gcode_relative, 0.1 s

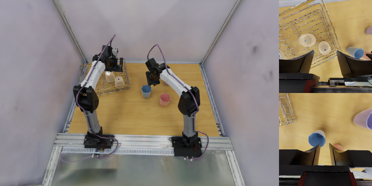R 388 -62 148, 39 12 -91, 22 -97 -3, 33. L 475 209 203, 57 -20 -79, -16 -98 13, 86. Camera -170 16 945, 52 1 -86, 3 -100 0

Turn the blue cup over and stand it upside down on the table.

T1 G91 G1 X0.0 Y0.0 Z0.0 A0.0 B0.0 C0.0 S34.0
T2 G91 G1 X0.1 Y0.0 Z0.3 A0.0 B0.0 C0.0 S86.0
